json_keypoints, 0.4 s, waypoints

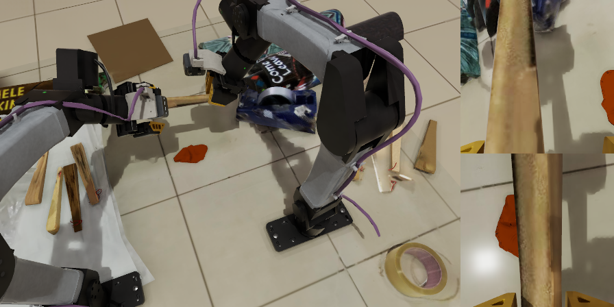R 306 -117 183, 8 56 -82, 99 -13 1, 20. L 314 7 175, 22 -75 -62, -85 17 -51, 54. Camera -133 -8 697, 48 -16 -86, -34 -94 -1
{"right": {"points": [296.5, -184.5, 282.2, 286.5, -114.6, 183.1, 326.1, -120.0, 183.4]}, "left": {"points": [287.9, 97.8, 249.0, 282.6, 13.6, 156.0, 345.4, 0.9, 193.5]}}

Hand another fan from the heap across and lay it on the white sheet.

{"right": {"points": [296.5, -184.5, 282.2, 296.4, -116.0, 183.2, 316.2, -118.6, 183.3]}, "left": {"points": [286.4, 96.9, 258.5, 293.1, 10.6, 167.5, 350.0, -1.9, 214.0]}}
